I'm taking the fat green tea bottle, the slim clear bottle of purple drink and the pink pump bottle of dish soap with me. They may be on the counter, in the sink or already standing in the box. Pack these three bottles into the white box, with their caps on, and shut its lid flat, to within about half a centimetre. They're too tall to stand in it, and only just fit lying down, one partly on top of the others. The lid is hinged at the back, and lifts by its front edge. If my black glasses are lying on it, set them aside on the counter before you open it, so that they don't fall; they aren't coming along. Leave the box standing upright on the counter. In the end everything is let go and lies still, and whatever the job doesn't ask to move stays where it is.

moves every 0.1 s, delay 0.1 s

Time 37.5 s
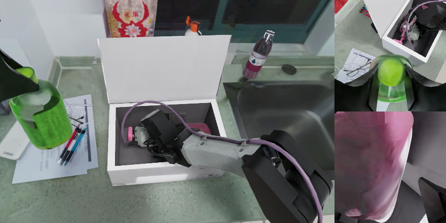C554 R519667349505571570495430571087 L437588329573544551559497419036

R502506497 L500502501
R502506497
R502506497 L499502501
R502506497 L499502501
R502506497 L500502501
R502506497 L500502501
R502506497
R501505497 L499502501
R501504498 L499502501
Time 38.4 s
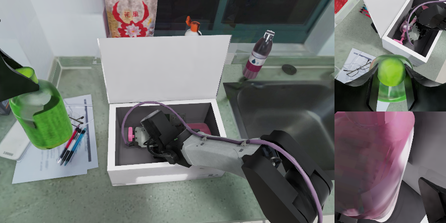C554 R519668349505571570495430571087 L437588329573544551559497419036

R500504498
R500504498
R500504498
R500504498
R501504498
R500504498
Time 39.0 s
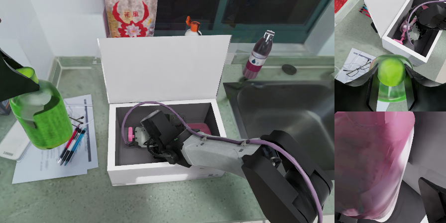C554 R519668349505571570495430571087 L437588329574544551559496419036

R500504498
R500504498
R500503498
R501504498
R501504498
R500503498
R500503499
R500503499
R502499488493500499500
R503496478487500499500
R504496470478500497500
R502492467473500498500
R499493476475500499500
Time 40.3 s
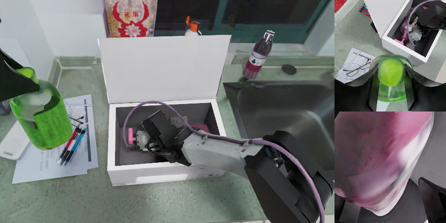C554 R520669344507579561492439579087 L437588329574544551559496419036

R501498483478501499500
R503504495484501498500
R502509504489501498500
R501511509492501497500
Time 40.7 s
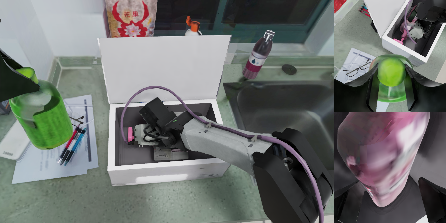C554 R519665343506587549493451587087 L437588329574544551559496419036

R500508512494501497500
R500491504494500498500
R500476496494499498500
R501462489493499498500
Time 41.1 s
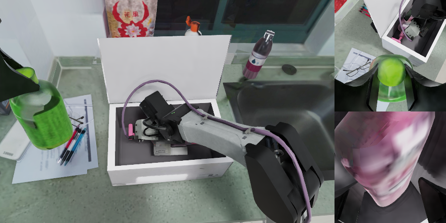C554 R519666346507588546495454589087 L437588329574544551559496419036

R501450487494499498500
R503436489496500500500
R505428491
R525435495501506508500
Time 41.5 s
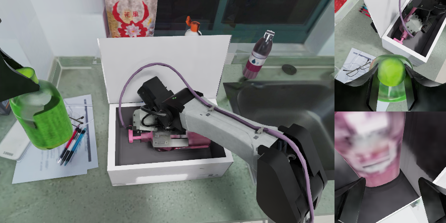C554 R518649348505588547496453588087 L437588329574544551559496419036

R544449500504512514500
R561464505507518520500
R561474510509521525500
R550481518513521530500
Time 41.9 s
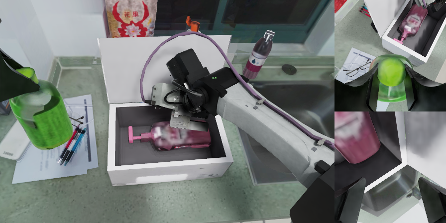C554 R534634350502584554514446583087 L437588329573544551559496419036

R542482525516520533500
R538486532519520535500
R536487538521519536500
R534493546522519537500
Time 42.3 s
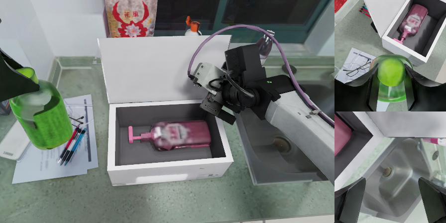C554 R558630357498572569553442562087 L437588329573544551559496419036

R532496552523518537500
R530502558525518537500
R529510564525518537500
R529523569524518537500
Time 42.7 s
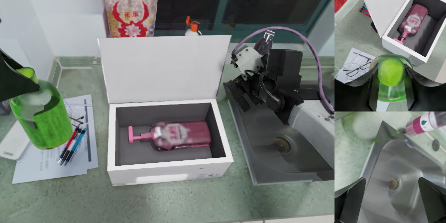C554 R575632371499553585582451532087 L437588329573544551559496419036

R531527570524518536500
R532524570525518536500
R533518569527519536500
R529510572526516532500
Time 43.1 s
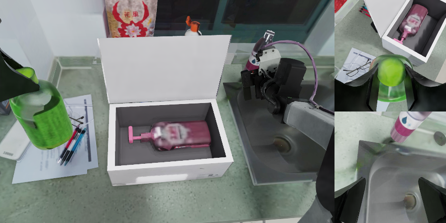C554 R590649389508539592597476502087 L437588329573544551559496419036

R526498576526514527500
R516487569521509519500
R508486557516504512500
R501489535510502508500
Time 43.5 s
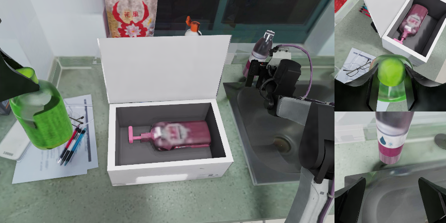C554 R597651409513524596599495488087 L437588329573544551559496419036

R499495520506501505500
R497502510503500504500
R497503509502500503500
R497503509502500503500
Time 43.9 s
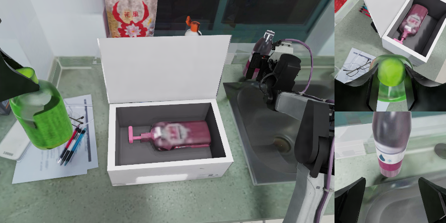C554 R598649411514521597599497487087 L436588329573544551559496419036

R497503509502500503500
R497503509502499503500
R497503509502499503500
R497503509502499503500
R497503509502499503500
R497503509502499503500
R497503509502499503500
R497503506
R497502504
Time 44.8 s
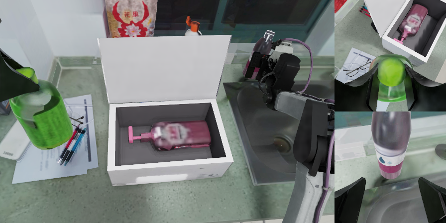C554 R598650413514521597599499486087 L436588329573544551559496419036

R497499502
R498498502
R498498502
R498499502
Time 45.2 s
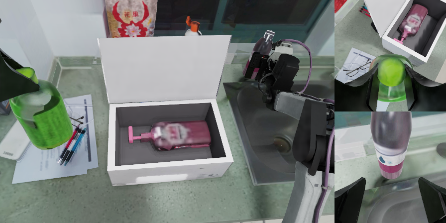C554 R598650413514521597599500486087 L436588329573544551559496419036

R498499502
R498499502
R498499502
R498499502
R498499501
R498499501
R498500500
R498500500
R498500500
R498500500
R498501500
R498500500 L514499503502502501490
R498501500 L526499505504503502490
R498500500 L548497509506505502490
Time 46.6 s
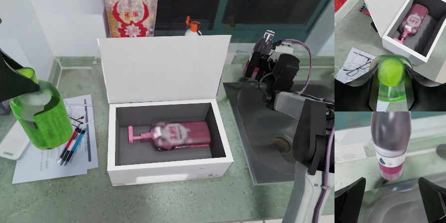C554 R598650413514520597599500486087 L438590330573546550558497419036

R498500500 L566491512509507501490
R498500500 L576482513512507499490
R498501500 L578476516515505497490
R498500500 L577475519515503496490
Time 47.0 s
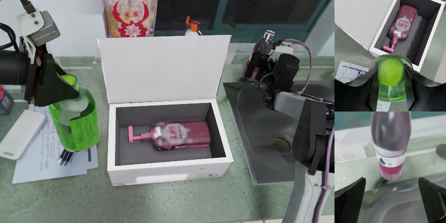C554 R598650413514520597599500486087 L462592329579547540546500411036

R498501500 L577477523514502495490
R498501500 L575485526512502496490
R498501500 L574486526512502497490
R498500500 L562493522511502500490
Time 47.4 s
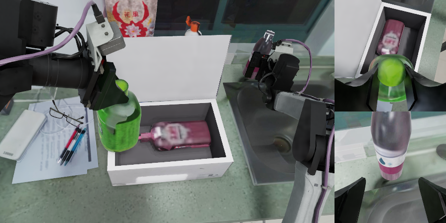C554 R598650413514520597599500486087 L487598330582549530535499406036

R498501500 L553498518511503502490
R498501500 L540510515509503505490
R498500500 L533521512507503509490
R498501500 L528528510507504511490
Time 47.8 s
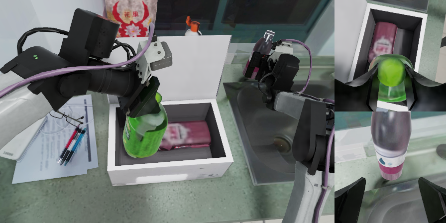C554 R598650413514520597599500486087 L500607330580555523528499404036

R498501500 L525532507506505513490
R498501500 L515540501502505517490
R498500500 L507548496498504520490
R498501500 L503551493496503523490
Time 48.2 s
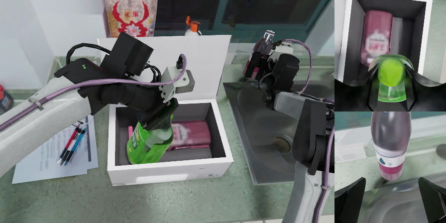C554 R598650413514520597599500486087 L507627329571569513520497402036

R498501500 L502553491496503524490
R498501500 L509542492497502523490
L512548492496500526490
L513560492494500527490
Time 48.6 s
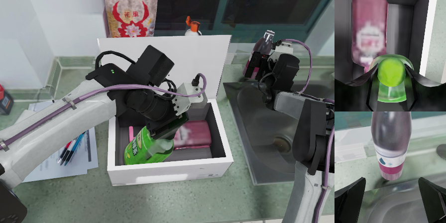C554 R598650413514520597599500486087 L512634328561579509517498402036

L511570490493499529490
L500581489492498529490
L487589488491496530490
L469595487490495534490
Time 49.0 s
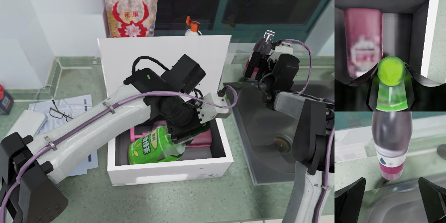C554 R598650413513520597599500486087 L525641326557582508512501401037

L454600486488495538490
L442602485487494541490
L434599483487494542490
L434584480489496538490
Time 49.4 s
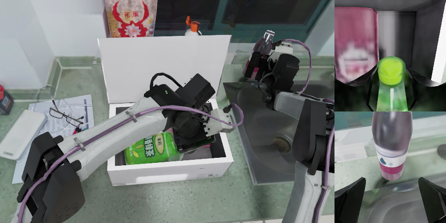C554 R598650413513520597599500486087 L524656326547588505512500401036

L438567482492497533490
L441561484493496531490
L441560484493496530490
L442556485493496529490
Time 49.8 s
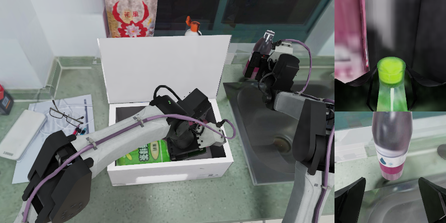C554 R598650413513520597599500486087 L519666324538592502511498401035

L443553486493496529490
L444552486492496529490
L444550486493496529490
L444549486493496529490
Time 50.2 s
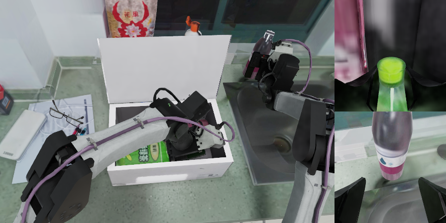C554 R598650413513520597599500486087 L519667324538593503511499401035

L445548487493495528490
L445548487493495528490
L445547487493495528490
L445547487493495528490
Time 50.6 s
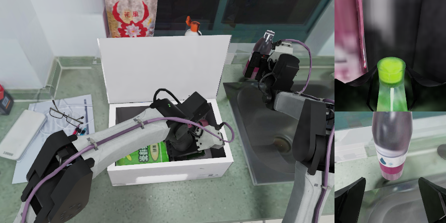C554 R598650413513520597599500486087 L519668324537593503511499401035

L445547487493495528490
L445547487493496528490
L445546487493496528490
L445546487493495528490
L445546487493495528490
L445546487493495528490
L446546487492496528490
L446546487492495528490
L445546487493495528490
L446546486493495528490
L445546487492495528490
L479527497496498511490
L512507508500500494490
L510508508500500495490
L508509507500500496490
L508510508500499496490
L508510508500499497490
L508510508500499497490
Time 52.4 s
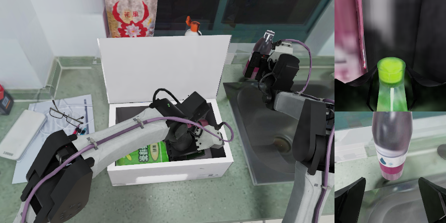C554 R598650413513520597599500486087 L519668324538593502511498401035

L508510508500499497490
L508510508501499497490
L508510508501499497490
L507510508501499497490
L507510508501499497490
L507510508
L508510508501499497490
L507510508501499497490
R501502510 L507510508501499497514
R503504519 L508510508501499497514
R504504528 L507510508501499497513
R504504530 L499513503
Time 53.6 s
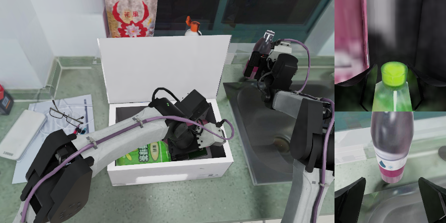C554 R598651417513518597599500486087 L522667325543590502510498400048

R503504529 L494515502499498505500
R503506527497500500500 L492516502499498506500
R504509524495501501500 L491516502499498506500
R503511522494501501500 L491516501499498506500
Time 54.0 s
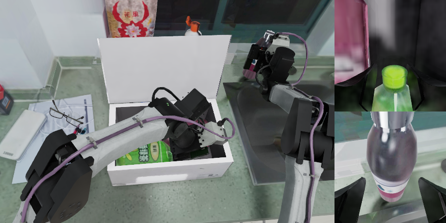C554 R600651429513515598599500486087 L523666325546589502509498400048

R502511512494501501500 L490517501499498507500
R501510504494501501500 L490517501499497507500
R500509498494501501500 L490517501499497507500
R501505499496501500500 L489517501499497507500
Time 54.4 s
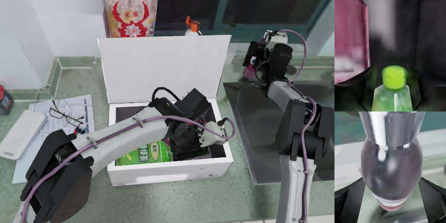C554 R601653432513517598599500486087 L523666325546589502509498400048

R501503500497500500500 L489517501499497507500
R500503500497500500500 L490517501499497507500
R501503500497501500500 L490517501499497507500
R501503500497501500500 L489517501499497507500
R501503500497501500500 L489517501499497507500
R501503500497501500500 L490517501499497507500
R501503500497501500500 L490517501499497507500
R500502499 L489517501499497507500
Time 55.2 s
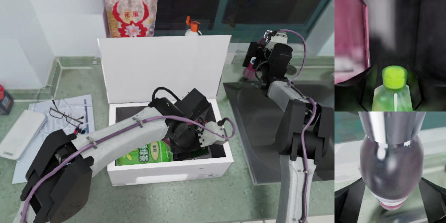C554 R601653432513518597599500486087 L523666325546589502509498400048

L490517501499497507500
L490517501499497507500
L490517501499497507500
L489517501499497507500
